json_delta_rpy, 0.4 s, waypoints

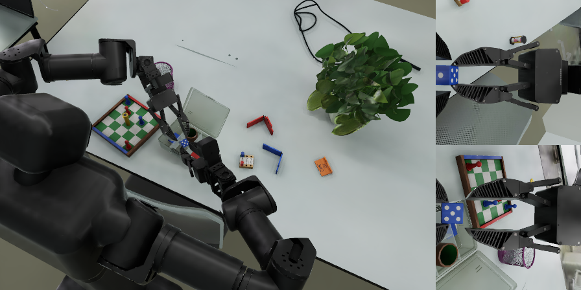R 360 -132 152, 43 80 -42, 87 -49 -4, 21. L 382 -94 172, -42 -70 -58, -87 49 4, 32. Camera -166 -492 1236, 46 23 -86, 44 -90 0

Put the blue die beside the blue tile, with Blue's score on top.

{"right": {"position": {"x": -0.1, "y": 0.1, "z": -0.1}, "grip": 0.11}, "left": {"position": {"x": -5.3, "y": -9.0, "z": -9.3}, "rotation": {"roll": 0.2, "pitch": 0.2, "yaw": 0.1}, "grip": 0.36}}
